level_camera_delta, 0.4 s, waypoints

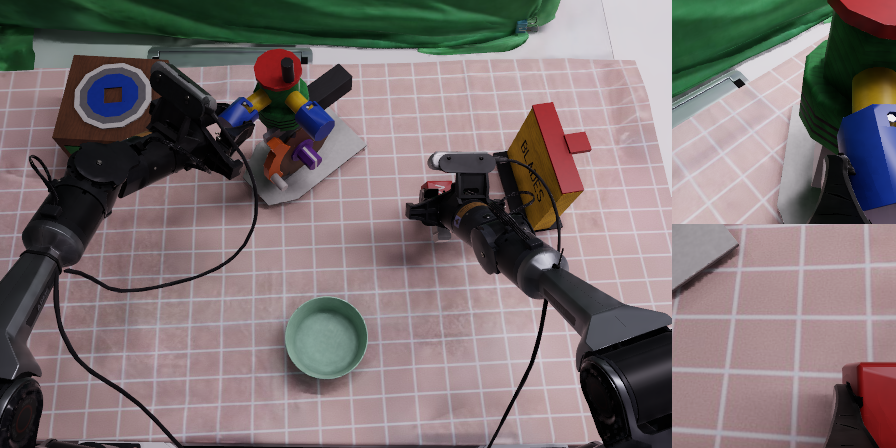R 168 852 387, -19 77 61, 98 16 11, 42. L -128 700 428, 56 50 66, 76 0 -65, 35. Camera 912, 1 93 37, 100 -1 0

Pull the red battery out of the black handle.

R528524458486482480458 L496500504501498499465
